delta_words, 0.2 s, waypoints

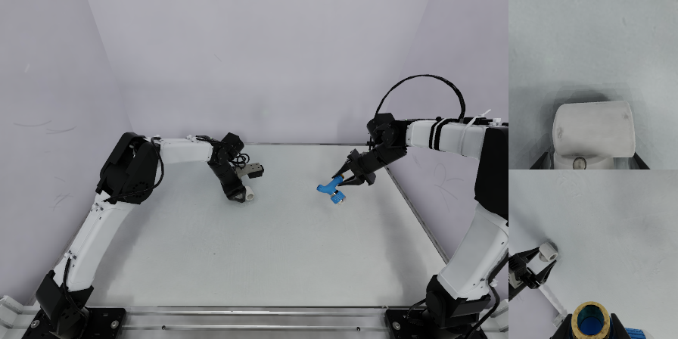R 263 503 547, -61 78 16, 60 58 -55, 27. L -47 632 607, 35 93 11, 33 -1 -94, 60. Camera 653, 1 65 76, 100 -1 0

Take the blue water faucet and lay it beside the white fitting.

R left 42 up 13 away 50 tipaway 2 close 27 L left 6 up 32 near 2 tipaway 0 open 1
